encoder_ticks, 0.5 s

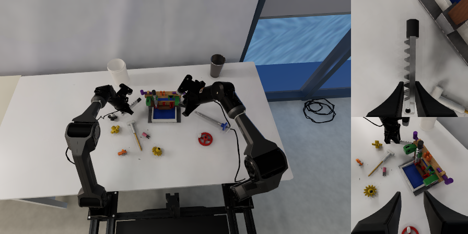R joints 21 89 -82 29 58 -50, 346 -81 276, 36 54 -76, 86 -51 5, 33. L joints -5 122 -92 -14 53 44, 461 219 55, 18 -17 -97, -67 -74 1, 16. Camera -124 -39 979, 49 0 -87, -5 -100 -3
2292,3061,1111,2381,2709,1474,33,1989,3436,1002,1892,2651,2554,16

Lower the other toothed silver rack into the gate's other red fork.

2299,3069,1116,2380,2694,1475,34,1988,3420,985,1900,2672,2554,0
